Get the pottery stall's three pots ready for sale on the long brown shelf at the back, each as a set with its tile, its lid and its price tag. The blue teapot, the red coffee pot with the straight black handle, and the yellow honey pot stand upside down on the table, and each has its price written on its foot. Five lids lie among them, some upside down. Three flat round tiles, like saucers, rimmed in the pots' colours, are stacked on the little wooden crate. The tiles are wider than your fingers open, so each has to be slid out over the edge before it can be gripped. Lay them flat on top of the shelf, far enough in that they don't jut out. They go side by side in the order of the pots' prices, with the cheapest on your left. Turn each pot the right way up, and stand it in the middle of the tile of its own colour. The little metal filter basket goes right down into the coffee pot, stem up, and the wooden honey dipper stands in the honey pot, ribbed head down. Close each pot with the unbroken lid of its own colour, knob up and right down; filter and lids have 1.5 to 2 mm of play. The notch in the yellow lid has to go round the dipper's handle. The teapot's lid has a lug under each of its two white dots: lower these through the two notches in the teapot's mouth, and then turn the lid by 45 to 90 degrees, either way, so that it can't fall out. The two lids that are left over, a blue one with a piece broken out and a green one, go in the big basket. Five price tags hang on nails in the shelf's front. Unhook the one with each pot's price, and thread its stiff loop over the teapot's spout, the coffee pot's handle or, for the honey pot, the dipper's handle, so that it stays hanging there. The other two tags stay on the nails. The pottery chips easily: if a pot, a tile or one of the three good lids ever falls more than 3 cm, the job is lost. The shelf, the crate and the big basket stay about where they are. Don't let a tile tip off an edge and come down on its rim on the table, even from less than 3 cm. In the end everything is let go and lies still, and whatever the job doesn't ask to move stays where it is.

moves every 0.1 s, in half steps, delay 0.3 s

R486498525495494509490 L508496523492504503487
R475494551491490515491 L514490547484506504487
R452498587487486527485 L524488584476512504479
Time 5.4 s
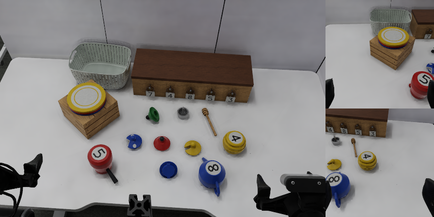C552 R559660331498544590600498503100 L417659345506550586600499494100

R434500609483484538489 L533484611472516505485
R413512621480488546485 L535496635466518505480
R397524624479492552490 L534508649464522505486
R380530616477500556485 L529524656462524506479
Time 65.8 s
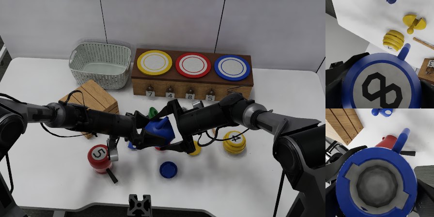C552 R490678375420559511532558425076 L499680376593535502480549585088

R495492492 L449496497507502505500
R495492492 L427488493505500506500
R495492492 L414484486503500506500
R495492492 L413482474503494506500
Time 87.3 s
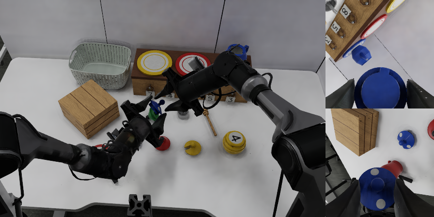C552 R492662388434572519559567455036 L495665391550519585440438550054

R499504508
R499504508
R499504508
R499504506
R500502504
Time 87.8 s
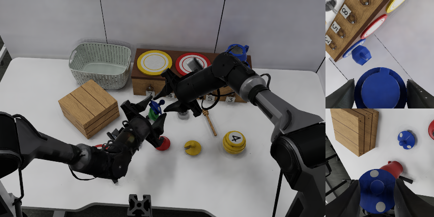C552 R492663388434572520559567455036 L495665391550519585440438550053

hold
hold
hold
R500500500500500500464
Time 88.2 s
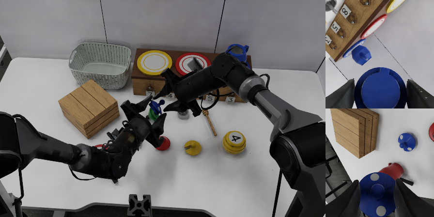C552 R491663389434572521559567455036 L495665391550519585440438550053

R500500500500500500464
R500500500500500500479
R500500500500500500487
R500500500500500500487
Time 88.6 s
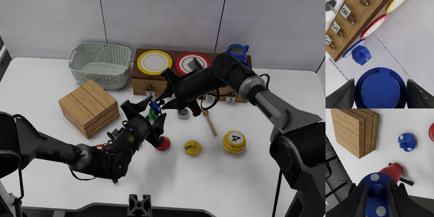C552 R491663389434572521559567455014 L495665391550519585440438549053

R500500500500500500487
L502500500500500500526
L502500500500500500526
L500500500500500500521
hold
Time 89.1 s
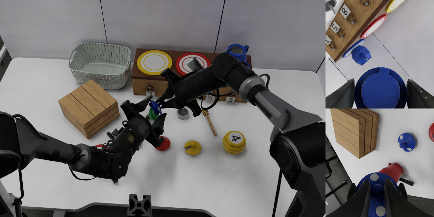C552 R491663389434572521559567455014 L495665391550519585440438549055

L493498485
L485494469
L476494454
L469496449
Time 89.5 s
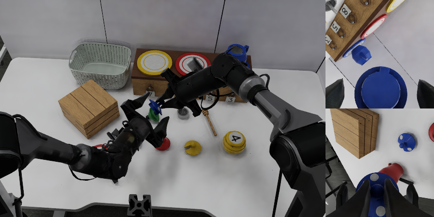C552 R491663389434572520559567455014 L495665390550519585440438550078

L468502441501504508500
L468506437503508514500
L478520436513518531495
L488532439520528544495
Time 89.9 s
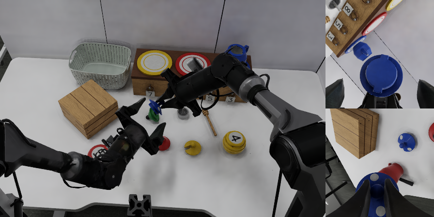C552 R491663389434572520559567455014 L492663383550518584440438550078

L499544444527536556492
L507546445532542561494
L515548446536544563492
L521550448538544565494
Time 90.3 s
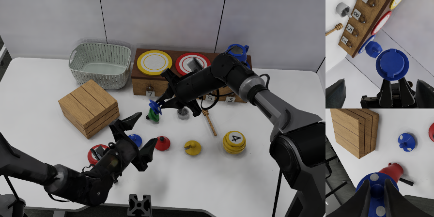C552 R491663389434572520559567455014 L489666372556522580457425550073

L528554455540542564492
L533560463542542566494
L544562474544540564492
L552562481548540564495
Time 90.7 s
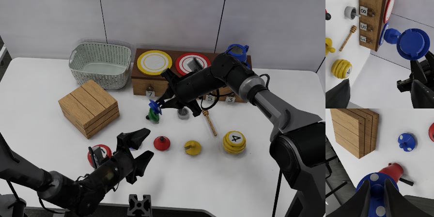C552 R491663389434572520559567455014 L493673363566527570500406535062

L570560497550538562493
L582556512554534557494
R526490502508498495490 L598556535555530553492
R552480501517494492490 L605558552557528551494
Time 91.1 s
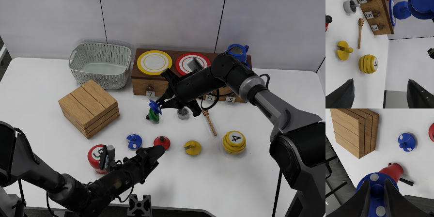C552 R491663389434572520559567455014 L500681358570532563534406510054

R584468500529490485490 L607556574556524545492
R609460502536486478490 L603554589554520539494
R627460508543482470490 L592548600549516531494
R640466513547478461490 L582542605545512528500
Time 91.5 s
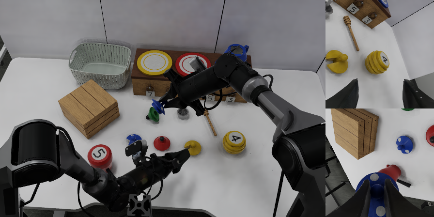C552 R495662389435572523561568459014 L517690364572532562557422474045

R644472535550474455490 L571532612540510524500
R645478550549472449490 L563526619540508520500
R636482576547470447490 L552512624538508519500
R630484596547470447490 L544502626538508517500
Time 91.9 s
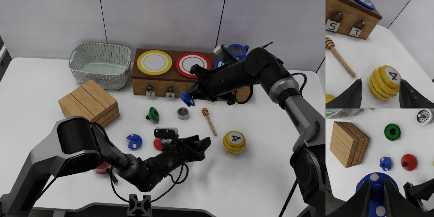C552 R515657391443574535574565482014 L532698381572526564565443450038

R617498615543468450490 L532486628538506517500
R608508626540468454490 L524474628538506517500
R593516632538468458490 L512458621538506517500
R583518631539470462490 L503446616536506517500
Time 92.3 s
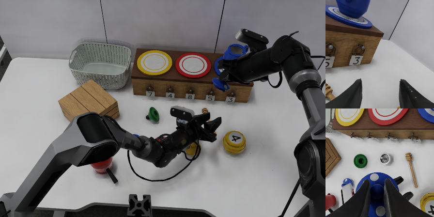C552 R536655403457576548589543511014 L542698403573517566566461436038

R569518616535472469490 L495438599532504517500
R558516603534476475490 L488434588528502517500
R542510578527482483490 L486448564522500516500
R532504561523486488490 L487464549515500513500
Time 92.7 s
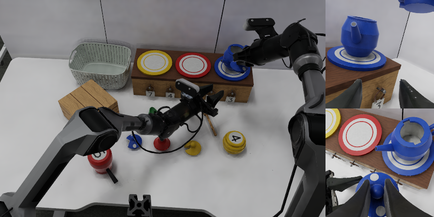C552 R552662426464574557591516537014 L544687426575506566566483427038

R520494536516492495490 L491486527507500509500
R514488519510498497490 L493500515501498506500
R511486509 L497510508
R509486507 L497510506
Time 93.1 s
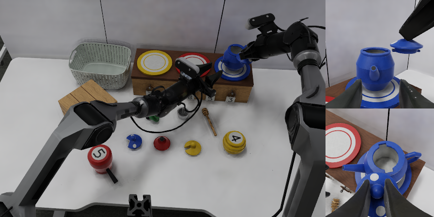C552 R557667435463571561588505547014 L543679434575502566566495425038

R509486507 L497508506
R509486507 L497508506
R509490505 L497506506
R506496503 L497504506
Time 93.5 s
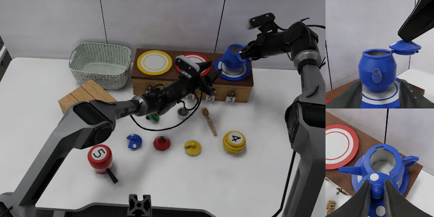C552 R557666436463570561587504548014 L543679435575503566566497425038

R504498502 L496504504
L496504504
L498502502
hold
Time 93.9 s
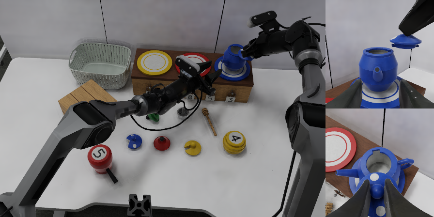C552 R558665437464569563588503548014 L543680435575504566566497425038

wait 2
R491500509 L506498503
R484500522 L513498509
R475502535 L521498514
R471504537 L524498516
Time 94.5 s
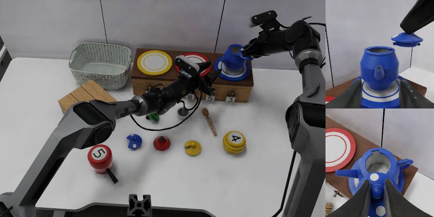C552 R559665438464569563588503547014 L542680436575504566566497425038

R469506529 L523500512
R472508523 L525500510
R478508518496500498490 L525500508
R481506514 L523502506
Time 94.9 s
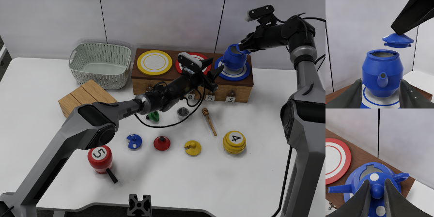C552 R556665445465567565589502546014 L545679440574504567567495426038

R485504507 L518502500
R488504499 L518502500
R489504495 L518500500
R489504495 L520500500
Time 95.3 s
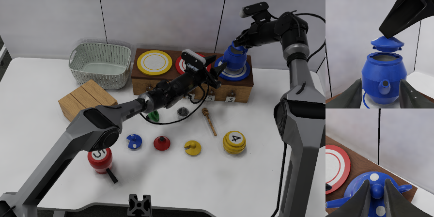C552 R555665448465568565589503545014 L547679442574504567567495426038

R491504495 L520500498
R491504495 L518500498
R491504495 L516500495
R494500497 L513500493
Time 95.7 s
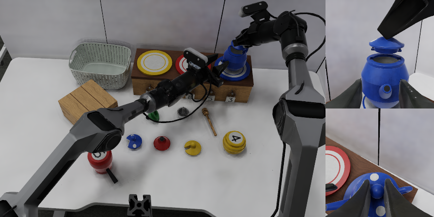C552 R554665449465568565589503545014 L549679444574504567568495426038

L511500491
L509500489
L509500489
L509500489
